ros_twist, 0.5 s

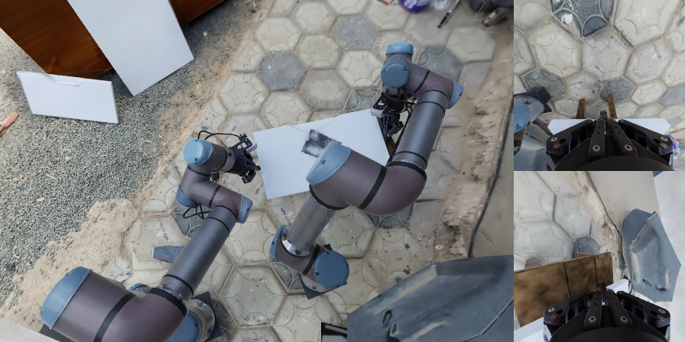R 338 -622 331, -63 14 -77, -75 14 64, 1. L 408 -147 301, -7 -56 -82, 98 -19 5, 0. Camera 64 -19 1343, 30 -11 -95, -35 -94 0

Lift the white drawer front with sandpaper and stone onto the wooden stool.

right_twist: {linear: {x: -0.016, y: -0.046, z: -0.007}, angular: {x: 0.00, y: -0.01, z: -0.03}}
right_gripper: {position: 0.000}
left_twist: {linear: {x: 0.000, y: -0.048, z: -0.008}, angular: {x: -0.04, y: 0.02, z: -0.02}}
left_gripper: {position: 0.000}
